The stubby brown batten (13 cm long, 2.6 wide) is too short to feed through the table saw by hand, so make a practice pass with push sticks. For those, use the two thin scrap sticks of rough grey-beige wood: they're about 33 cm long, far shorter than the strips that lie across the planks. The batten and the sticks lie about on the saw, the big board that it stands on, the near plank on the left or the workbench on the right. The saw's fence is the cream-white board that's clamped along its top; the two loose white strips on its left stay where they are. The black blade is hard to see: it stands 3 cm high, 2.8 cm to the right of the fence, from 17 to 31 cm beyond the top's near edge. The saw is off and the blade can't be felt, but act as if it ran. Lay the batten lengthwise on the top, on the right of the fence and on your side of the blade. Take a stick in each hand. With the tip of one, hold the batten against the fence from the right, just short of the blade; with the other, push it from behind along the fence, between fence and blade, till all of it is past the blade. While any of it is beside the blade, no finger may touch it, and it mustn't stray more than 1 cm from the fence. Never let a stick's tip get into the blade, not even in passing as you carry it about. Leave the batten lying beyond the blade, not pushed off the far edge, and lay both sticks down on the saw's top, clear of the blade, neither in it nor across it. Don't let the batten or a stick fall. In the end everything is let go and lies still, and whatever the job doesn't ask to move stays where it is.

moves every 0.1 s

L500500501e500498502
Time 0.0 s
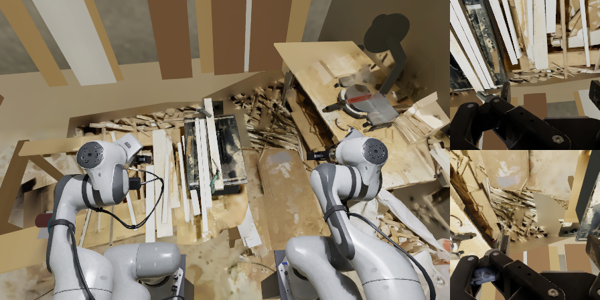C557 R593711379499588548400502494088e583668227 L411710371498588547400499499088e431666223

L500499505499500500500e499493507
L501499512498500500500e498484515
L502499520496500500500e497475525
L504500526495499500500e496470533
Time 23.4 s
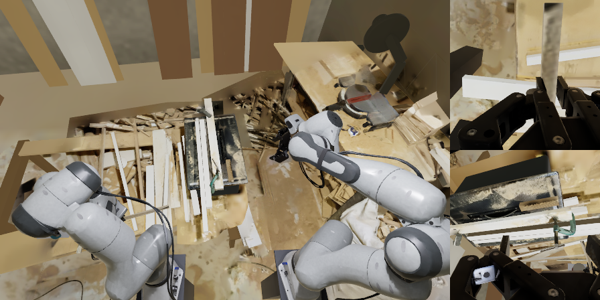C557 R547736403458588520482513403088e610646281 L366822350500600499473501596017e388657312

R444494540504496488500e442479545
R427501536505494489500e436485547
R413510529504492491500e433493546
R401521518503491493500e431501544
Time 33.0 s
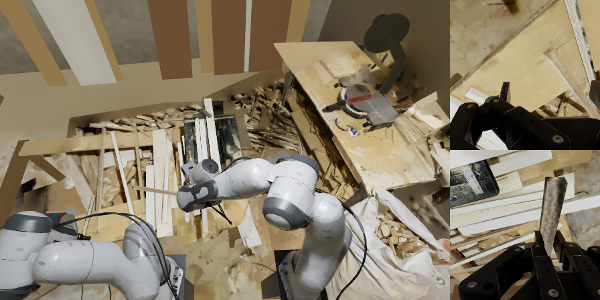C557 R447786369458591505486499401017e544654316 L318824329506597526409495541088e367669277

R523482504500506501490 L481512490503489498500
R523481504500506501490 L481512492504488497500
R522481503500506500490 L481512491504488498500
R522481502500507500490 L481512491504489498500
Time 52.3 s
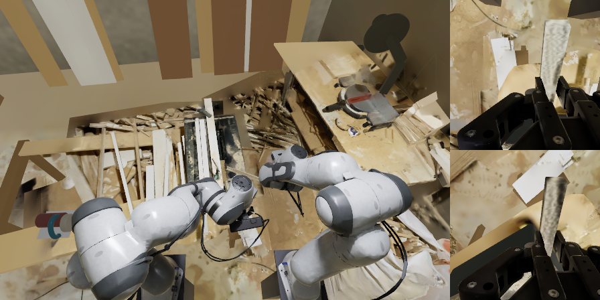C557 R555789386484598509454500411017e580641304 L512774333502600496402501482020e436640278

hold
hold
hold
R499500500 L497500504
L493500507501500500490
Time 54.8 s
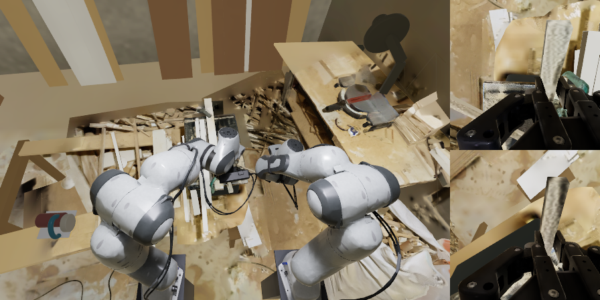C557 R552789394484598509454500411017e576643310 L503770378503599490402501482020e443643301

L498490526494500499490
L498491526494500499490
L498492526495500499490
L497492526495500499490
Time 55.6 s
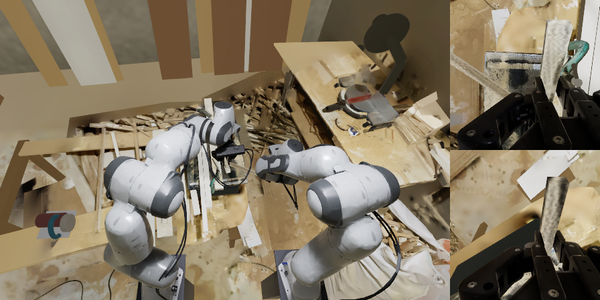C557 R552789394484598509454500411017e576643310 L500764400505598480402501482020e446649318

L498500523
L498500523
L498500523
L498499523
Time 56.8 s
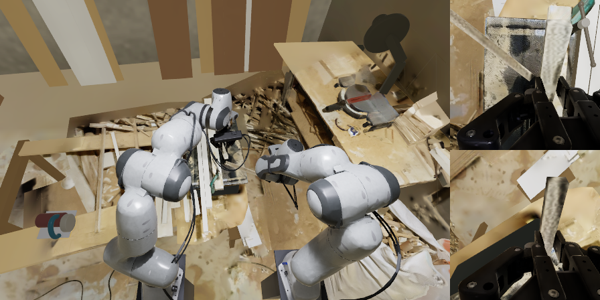C557 R552789394484598509454500411017e576643310 L497765418505598480402501482020e448657330

L499500508
L500500507
L500499506
L500499503
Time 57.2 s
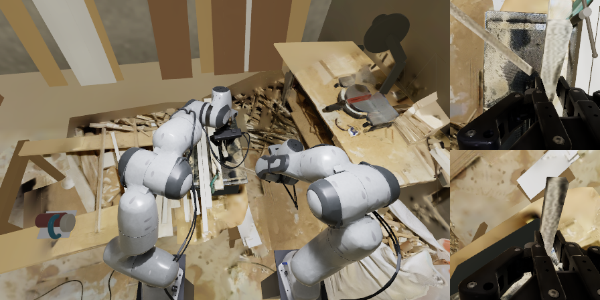C557 R552789394484598509454500411017e576643310 L497765421505598480402501482020e449658331

hold
hold
hold
R509497496500502501490 L500490492503500500490
R518495492501504502490 L500481485507500501490
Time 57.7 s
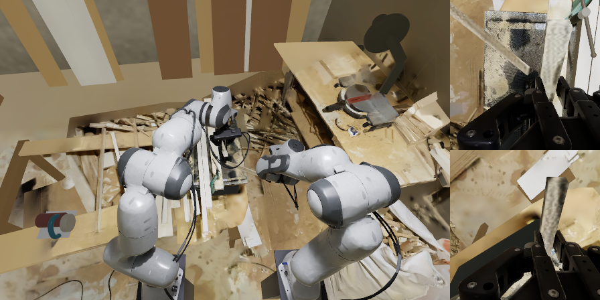C557 R555789393484598509452500413018e577642309 L497763420504598482402501482020e448657330

R521493491502508503490 L490484488510500501490
R515494493503510504490 L479495496509501501490
R497500501503513503490 L471509508508501501490
R484505506504515502490 L473508510507501501490
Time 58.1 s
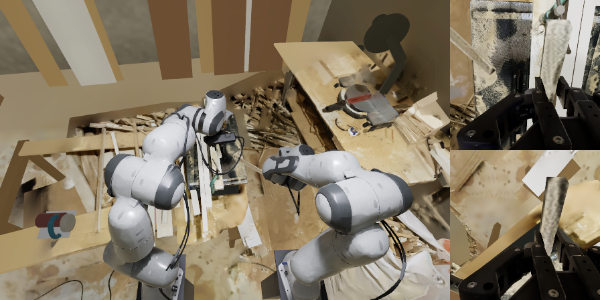C557 R559788392481597516437501422018e580642306 L489761419502600494401501484020e445651321

R473507511504515501490 L477505507507501501490
R474508512503515501490 L475505507506501501490
R477506515502514502490 L474510508506501501490
R477505515503513502490 L476511507507502501490
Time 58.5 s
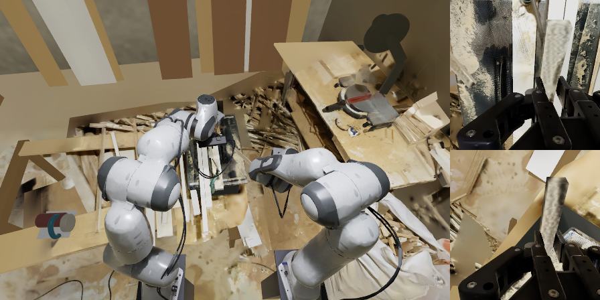C557 R549790397484596524422502437018e571644312 L478764423500600503401501485020e442649319

R476506515503512502490 L478514505508502501490
R476506514503512501490 L479516503509501500490
R477505516502512502490 L479518504509500500490
R478504516502511501490 L480519504509501501490
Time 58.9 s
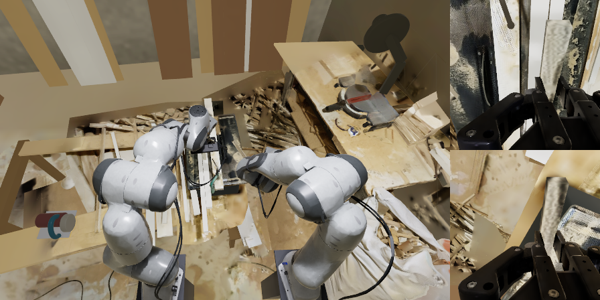C557 R539793403486594530412502452017e562647317 L469771425499599515401501487020e440648318

R477504516502510501490 L481519504508501501490
R478504516502510501490 L482520504508500501490
R478505517502510501490 L482521505508500501490
R480504519502510501490 L483522505509500501490
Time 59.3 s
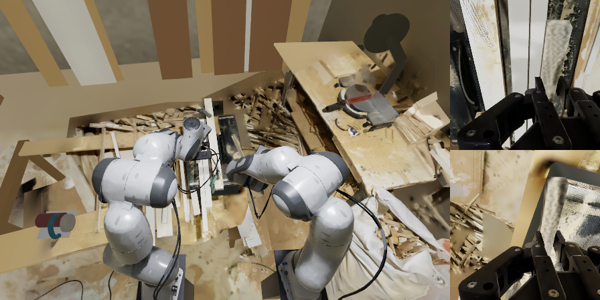C557 R530794409489593534406502466017e554652320 L461779426498597526401501488020e440649320

R479504519502509501490 L484521504508500501490
R479504518502509501490 L483522504507501501490
R480503519502509501490 L485522504506501500490
R479504518502509500490 L487523504507500500490
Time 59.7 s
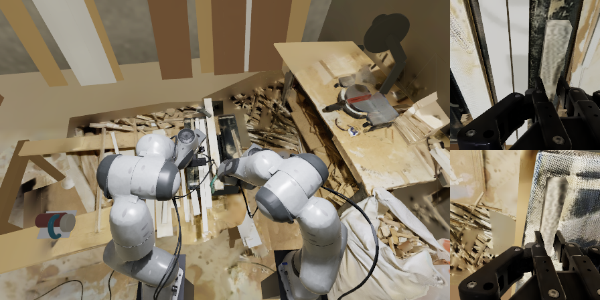C557 R522796416493592538402501480017e543657320 L454789428497594535401501489020e441653326

R479505517502508500490 L489525502506500500490
R481507516501508500490 L492525502506500501490
R489512516501504501490 L494525502503500500490
R494516517 L497525502
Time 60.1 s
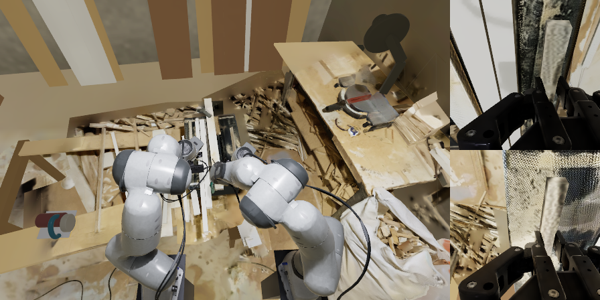C557 R515800422496591540401501488017e533664320 L451799428496592540401500490020e447658332

R500516511 L499519502
R499512507 L500513503
R496504500500500500516e496504501 L502506500501500500514
R497500500500500500516 L501502500501500500514
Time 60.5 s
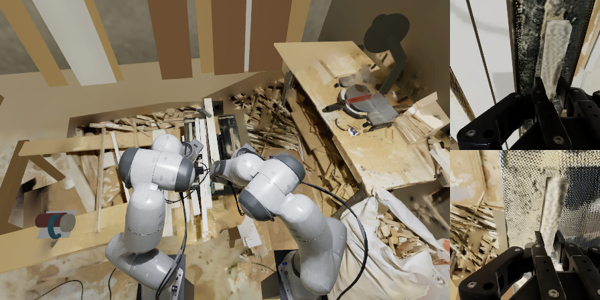C557 R515805424496591540401501488021e533667325 L451804428496591541400500490023e449662336

R500498501500500500516 L500502500500499500514
R499499501500500500508 L500501500500499500507
hold
hold
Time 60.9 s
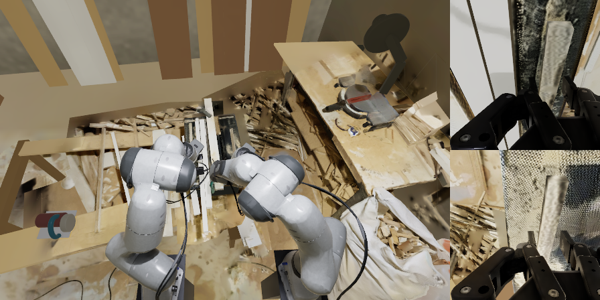C557 R515805424496591540401501488033e532667325 L451804428496591541401500490034e450662336

hold
hold
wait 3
R500490500 L500490500
R500480500 L500479500
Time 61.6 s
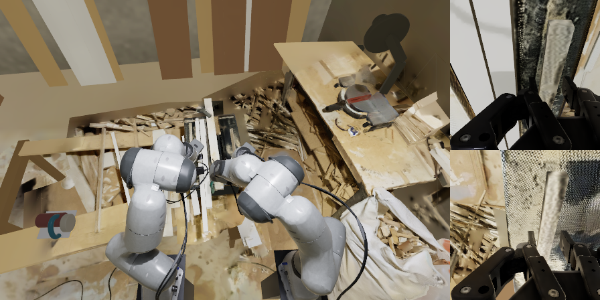C557 R515802425496591541401501488033e532666323 L451802429496591541401501489034e449661334

R499464498 L499463499
R501457496 L499456498
R502453497499500500540 L499453498499501500540
R502453497499500500540 L499454498499501500540
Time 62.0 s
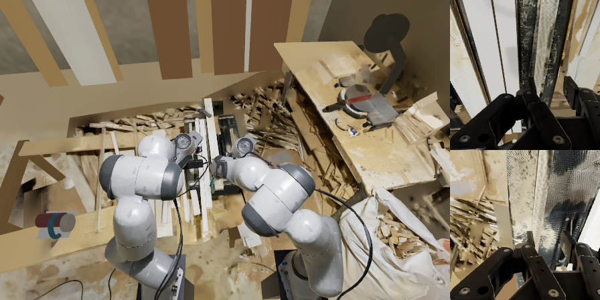C557 R514785425495591541401500488040e535659311 L451784429496591541401501490040e442651323

R502455497499500499540 L499455498499500500540
R502457496499500499540 L500456498499500500540
R502467497500500499535 L501466498500500500535
R502476497500500500526 L499475498500500500527
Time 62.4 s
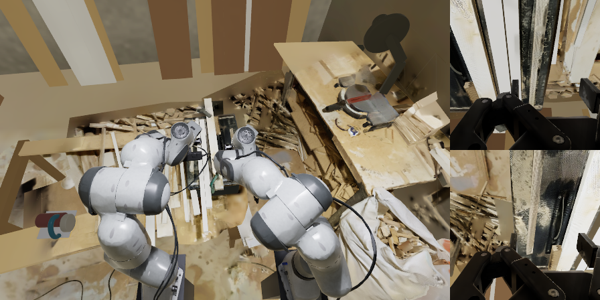C557 R514768425495591541401500488075e540653302 L451768429497591541401501489074e436645312

R503490498499500500517 L499490499500500501518
R502498498499500500508 L499497499499500501510
R502502499
R501502499
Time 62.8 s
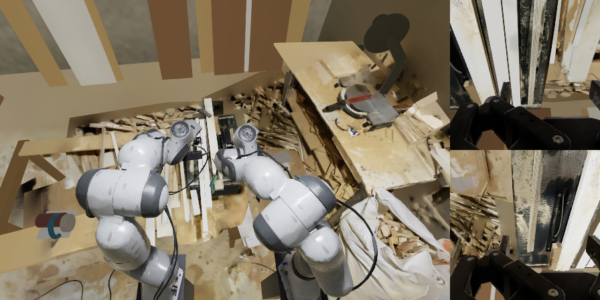C557 R515767425495591540401500488088e541652300 L451767428496591541401500489088e435645310

hold
hold
hold
hold
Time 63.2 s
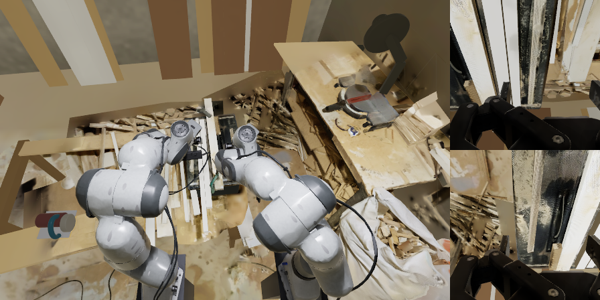C557 R515767424496591540401500488088e541652300 L451766428496591541401500489088e435645310

hold
hold
hold
hold
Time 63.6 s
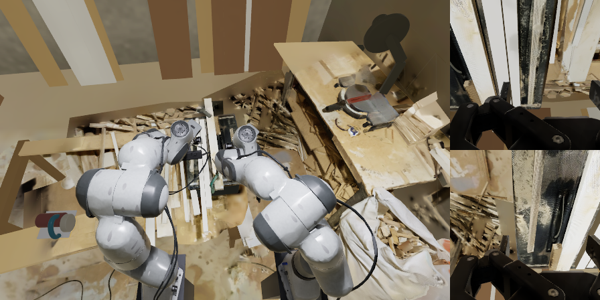C557 R515767424495591540401500488088e541652300 L451766428496591541401500489088e435645310

hold
hold
hold
hold
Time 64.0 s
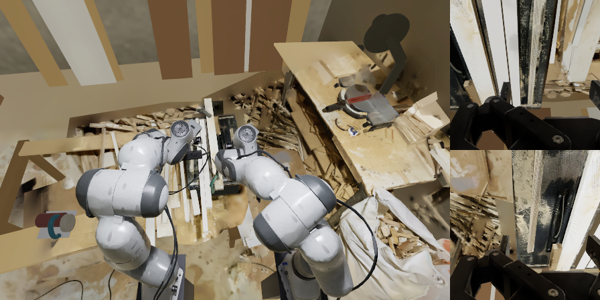C557 R515767424495591540401500488088e541652301 L451766428496591541401500489088e435645310

hold
hold
hold
hold
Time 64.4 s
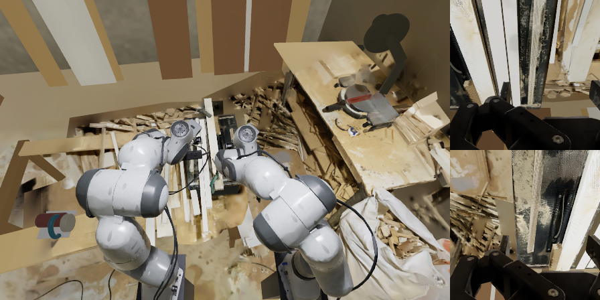C557 R515767424495591540401500488088e541652301 L451766428496591541401500489088e435645310

done
